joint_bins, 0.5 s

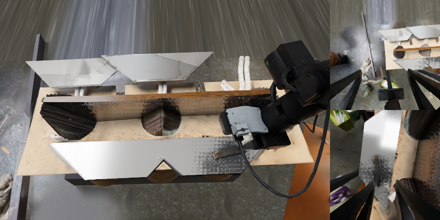R joints 15 92 55 -47 -21 -85, 259 -180 57, 0 37 -93, 98 17 7, 46. L joints 12 78 97 -84 7 12, 276 349 302, 45 -2 -89, -4 -100 0, 98. Camera 58 6 547, 49 -2 -87, -3 -100 1

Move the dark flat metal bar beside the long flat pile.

129 128 128 128 129 128 118 128 128 128 128 128 128 255
